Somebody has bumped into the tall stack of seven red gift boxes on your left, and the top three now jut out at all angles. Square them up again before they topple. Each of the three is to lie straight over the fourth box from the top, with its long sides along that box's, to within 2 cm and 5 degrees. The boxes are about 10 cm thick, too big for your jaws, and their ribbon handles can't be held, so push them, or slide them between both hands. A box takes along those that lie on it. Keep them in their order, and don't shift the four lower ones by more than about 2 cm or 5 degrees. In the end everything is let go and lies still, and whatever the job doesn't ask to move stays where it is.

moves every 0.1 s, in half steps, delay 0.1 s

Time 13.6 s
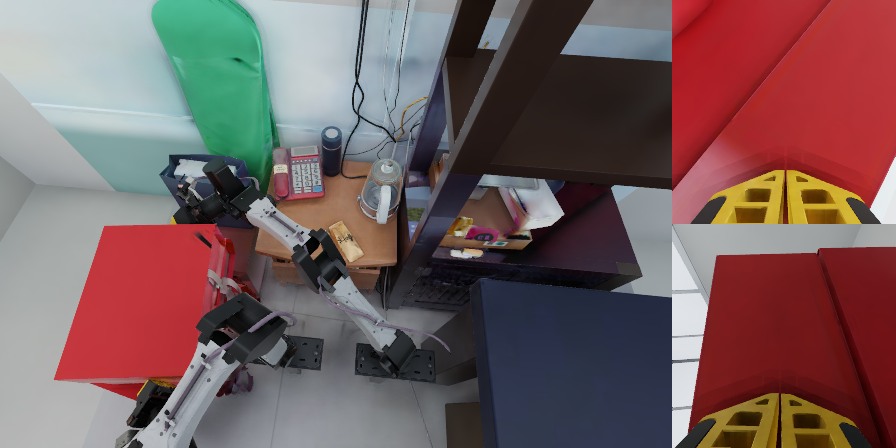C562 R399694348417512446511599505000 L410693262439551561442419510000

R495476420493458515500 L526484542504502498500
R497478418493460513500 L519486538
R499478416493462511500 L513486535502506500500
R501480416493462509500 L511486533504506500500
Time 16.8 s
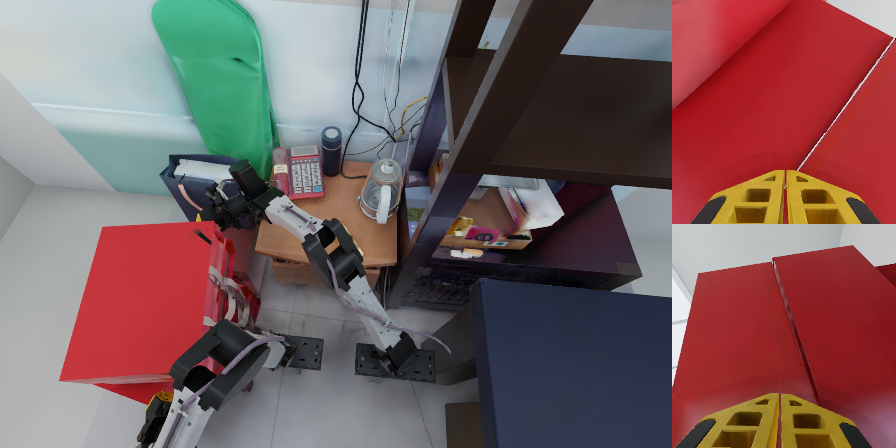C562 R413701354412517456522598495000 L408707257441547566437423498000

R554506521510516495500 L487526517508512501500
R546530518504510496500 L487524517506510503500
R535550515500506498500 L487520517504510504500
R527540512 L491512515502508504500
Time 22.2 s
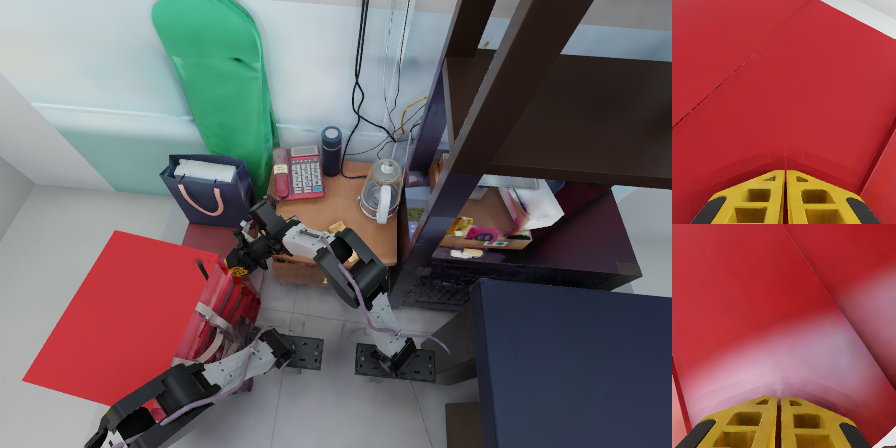C562 R429718329418534454543589489000 L384715253456544579440420511000

R493476416487474507500 L496500528500512496500
R493476416487474507500 L498500528500512496500
R492478426489476507500 L498500524500512496500
R493482436490480505500 L498500520500510496500
R495490466494490503500 L499500512500506498500
R499498494500498500500 L500500502500502500500
R503498512 L495500484498500500500
R509500531 L489500467498498500500
R521506530506500505500 L485508469
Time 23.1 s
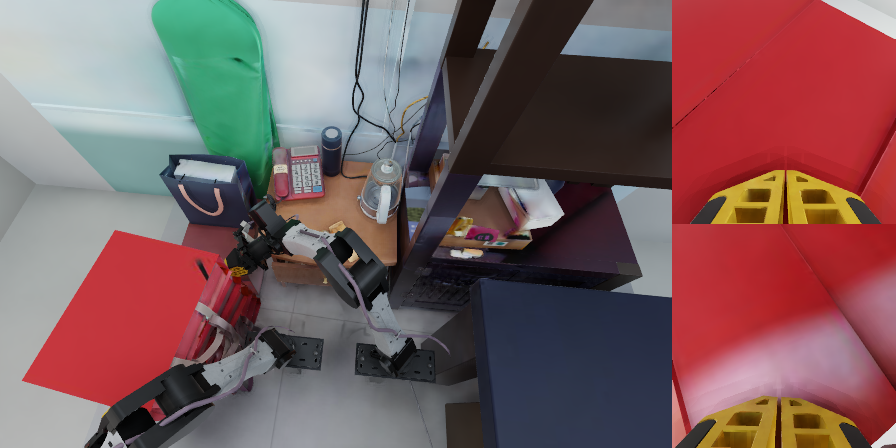C562 R430718329419535453545588488000 L384715252456543579440421510000

R530516526513502511500 L488512475492500501500
R544526518515506509500 L491516487492502501500
R555530509514508505500 L491518491490502499500
R553516506519508508500 L494524495492504497500
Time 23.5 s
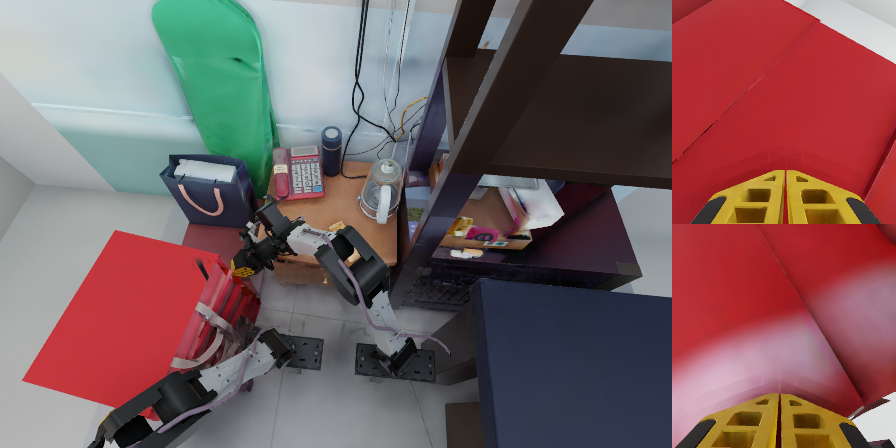C562 R434723330418534454543590490000 L383717249455544577440420510000

R551506508523508510500 L496526498494504495500
R547508506525508508500 L496530500495504492500
R544516502525508506500 L496532504495504492500
R538520497527508506500 L497534506495504492500
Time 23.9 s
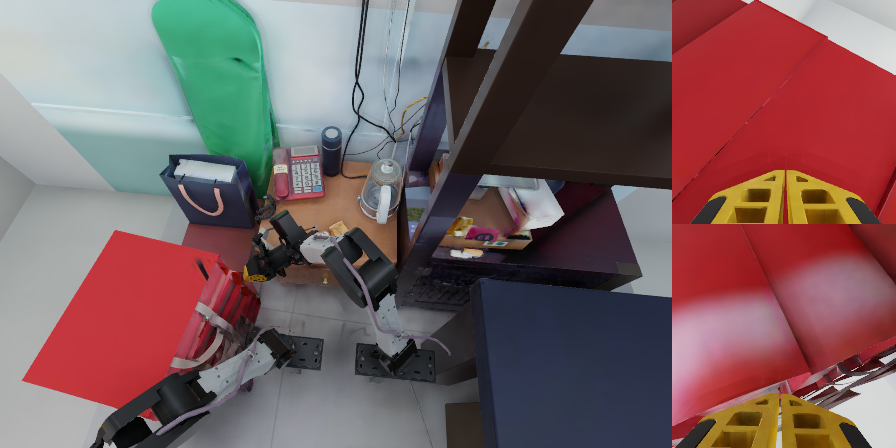C562 R442727328415534459539592497000 L381721247454547575440421513000

R532520493527508506500 L499534508495504490500
R521520488524506504500 L499536510497504490500
R513520485524504504500 L499538514497506490500
R502520478524502504500 L497540516497508490500
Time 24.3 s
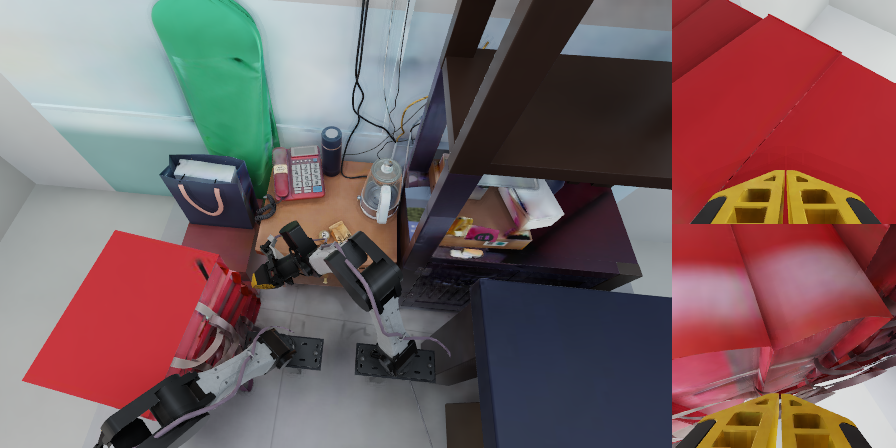C562 R446732325413535464536593504000 L381725246454549574439422514000

R493518470524502502500 L496540518497508490500
R485520465524500502500 L494544519497508490500
R483520469524502502500 L494544521497508488500
R489514485516504501500 L498534518499506490500
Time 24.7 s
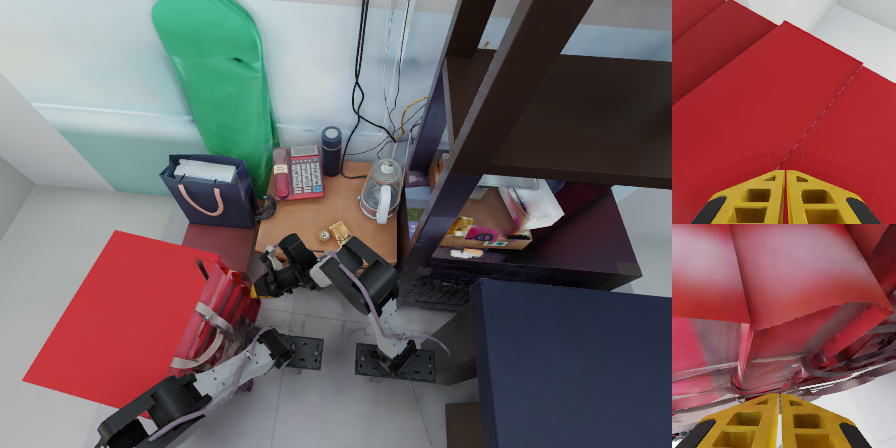C562 R444735317413535467531593518000 L380731247457551574438424516000

R491520489512504497500 L498532518499506490500
R489520489512506497500 L495530514499506492500
R489524485512504497500 L495530516499508490500
R493528487508504495500 L495526516499508492500
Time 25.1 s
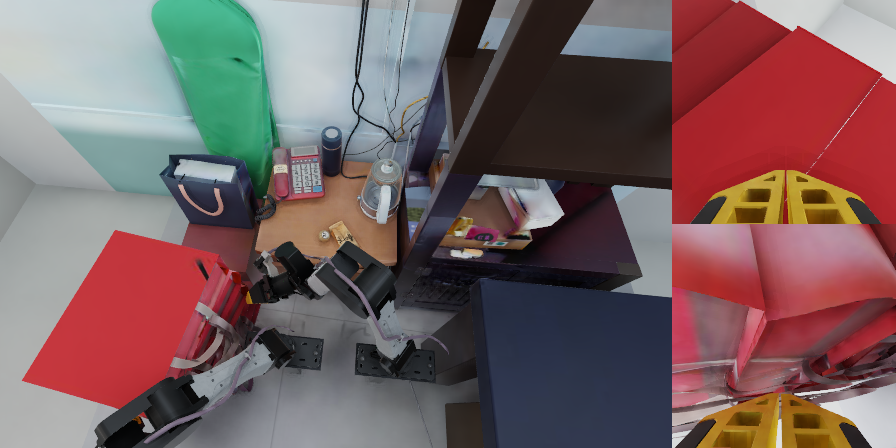C562 R441735314412535468528593525000 L379735248459551575435425516000

R496528494505506494500 L493520513496508494500
R497530494505506494500 L491516509496508496500
R496530494506506496500 L491516509496506496500
R495530492504506496500 L491516507496506496500
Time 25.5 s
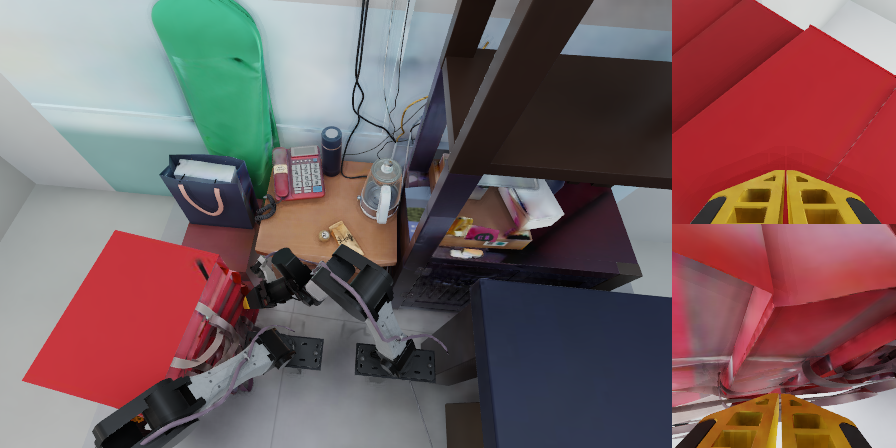C562 R440736312412536470528592528000 L379737249460552576434426516000

R497530492503506494500 L491514507496506496500
R500528498501506492500 L491510507496506496500
R502524504501506492500 L491508507496506498500
R503520508501506494500 L490504505496506500500
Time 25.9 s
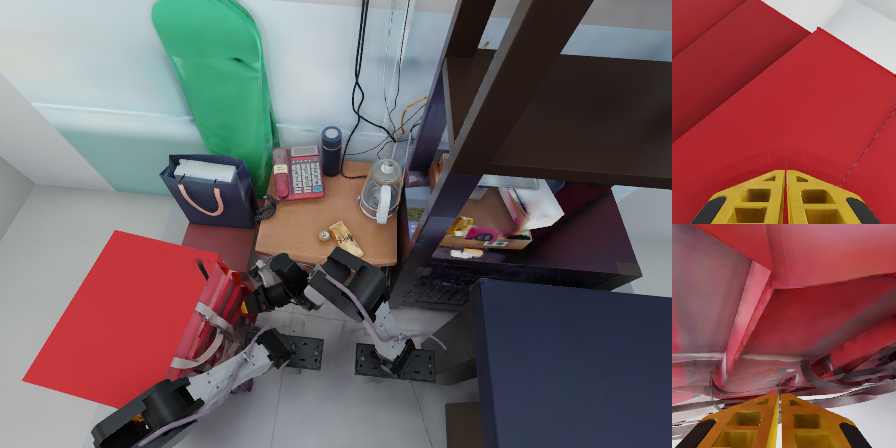C562 R439738310412536470527591530000 L379739250461552576433427516000

R503520506499504494500 L490504505496506500500
R503520506499504494500 L490504505496506500500
R503520506499504494500 L490502503494506501500
R503514506 L492500503494506501500
